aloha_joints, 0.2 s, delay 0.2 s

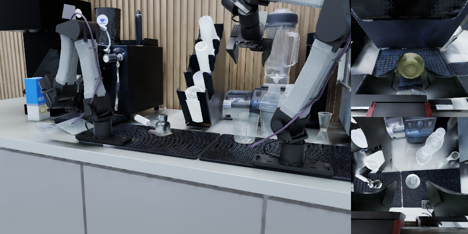R joints 60 66 80 -70 41 51, 198 -151 288, 78 3 -63, -3 -100 -9, 86. L joints 80 101 27 38 80 36, 210 559 71, 99 -3 -11, -3 -100 -2, 53. Camera -831 -329 306, 90 39 -21, 40 -92 0
[1.401, 1.755, 0.480, 0.656, 1.393, 0.628, 0.61, 1.047, 1.143, 1.391, -1.230, 0.723, 0.892, 0.99]

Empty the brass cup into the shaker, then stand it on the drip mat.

[1.420, 1.778, 0.515, 0.681, 1.466, 0.573, 0.14, 1.047, 1.143, 1.391, -1.230, 0.723, 0.892, 1.00]
